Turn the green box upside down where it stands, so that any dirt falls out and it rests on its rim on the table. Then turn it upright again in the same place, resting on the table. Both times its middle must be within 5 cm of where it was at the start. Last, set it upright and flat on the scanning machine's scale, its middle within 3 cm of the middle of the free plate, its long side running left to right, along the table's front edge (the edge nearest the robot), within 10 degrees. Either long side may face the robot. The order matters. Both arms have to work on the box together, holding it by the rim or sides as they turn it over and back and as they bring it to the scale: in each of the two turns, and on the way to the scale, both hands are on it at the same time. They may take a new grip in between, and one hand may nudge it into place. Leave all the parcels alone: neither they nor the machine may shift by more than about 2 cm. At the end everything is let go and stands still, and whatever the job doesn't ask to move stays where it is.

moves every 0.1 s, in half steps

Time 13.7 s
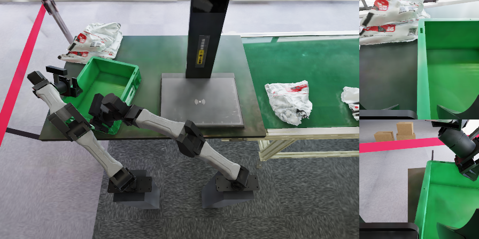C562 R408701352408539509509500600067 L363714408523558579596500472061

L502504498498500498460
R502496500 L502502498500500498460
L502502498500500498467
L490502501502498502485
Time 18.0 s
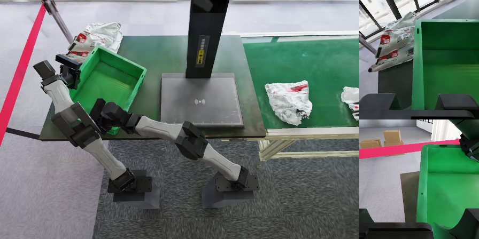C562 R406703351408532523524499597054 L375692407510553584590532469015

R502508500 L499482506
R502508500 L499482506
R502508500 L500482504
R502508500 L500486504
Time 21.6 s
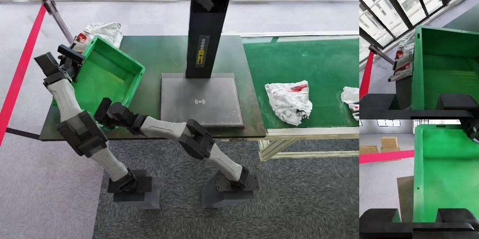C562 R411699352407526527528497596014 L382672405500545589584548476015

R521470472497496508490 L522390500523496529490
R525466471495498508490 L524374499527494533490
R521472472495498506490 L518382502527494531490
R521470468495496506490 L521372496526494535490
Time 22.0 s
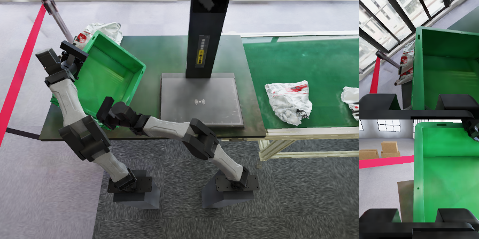C562 R413694352406520528528496596014 L386663404497541591580556478015

R522472464495496508490 L521370490528492537490
R527472459493496507490 L526364485528490539490
R522482460493496505490 L515382488526490535490
R519482458493496505490 L512374481526486537490
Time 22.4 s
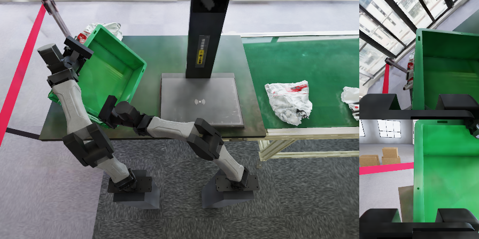C562 R416687350405515529528495596014 L392652401494535593574565481015

R517488452493494505490 L509374475528484539490
R518490446491492505490 L512368467528480541490
R513496449492494503490 L503382470526480537490
R510502445491490505490 L500376462530476541490
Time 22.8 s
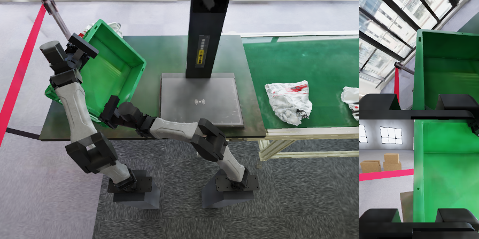C562 R417683348404509528528495596014 L396644398490530595567572484015

R508512441491488505490 L501376452530472543490
R508522441491488505490 L499382450530470541490
R499528438491484507490 L494376439533464548490
R491536437493478507490 L489372428539458550490
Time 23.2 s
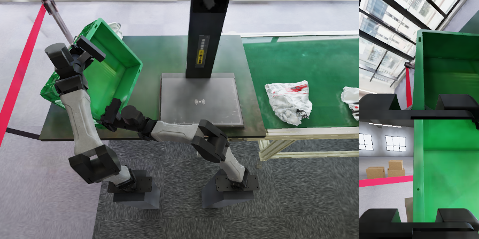C562 R417680343403501524524496597014 L400636391481524595555583490015

R480546438493474507490 L480376421538452554490
R472552441493470507490 L472378421540448555490
R465558452493470509490 L465388430538444554490
R460566460489470505490 L463400436537442552490
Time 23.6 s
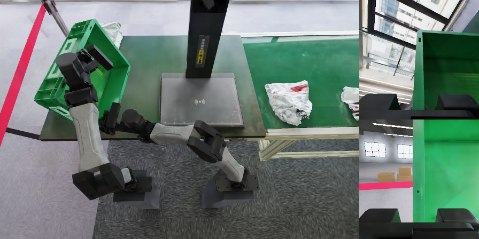C562 R413681338401492512512496599014 L401632382465514593536593499015

R455568469490470501540 L456406445535438552490
R452566477490468499540 L449408448535436552490
R456562483492470499540 L440410457535434552490
R462542500494480501524 L424416458533430552490
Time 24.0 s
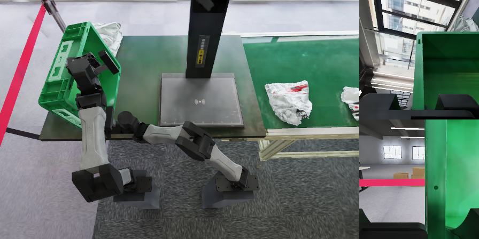C562 R405690334400491495495498600060 L400632382453506588518598503015

R483516508494490503505 L394416461529426549490
R499510508494496501500 L375418467527424545490
R511510507494500499500 L374426473524430541490
R521510506494502499500 L368420470524434539490
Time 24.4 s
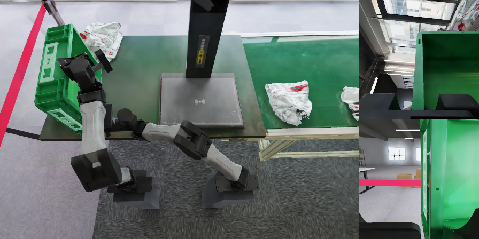C562 R404691336401491492492498600065 L387636383437502577506600502015

R530510499494502499500 L371404464526438537490
R528508497 L406386460530450535490
R521488494 L440368459537462534490
R512460499499504508500 L469362454539468534490
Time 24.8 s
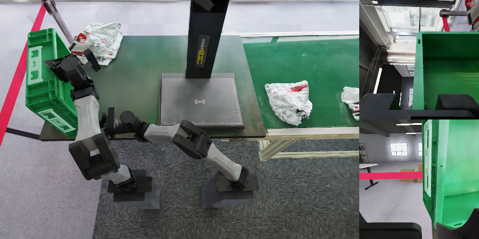C562 R407699335401496489489501599064 L375636383428498569500600502015

R521450508501508512500 L450380460529464531490
R523450512501510512500 L448406462521462526490
R548450517501510512500 L425444466512458521490
R572444526502512514500 L407478466506454519490
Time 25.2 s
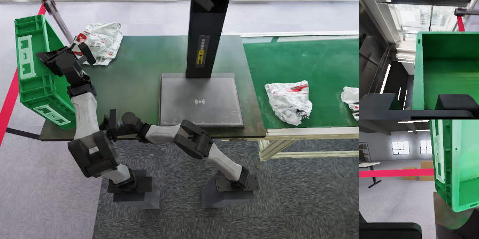C562 R410702332401499486486504599064 L372629383427489567495599511015

R580440527502512516500 L401496465502454516490
R581432537506514521500 L421518465502458516490
R580430547506516523500 L449526466506464517490
R560434543506516521500 L470502465512468519490
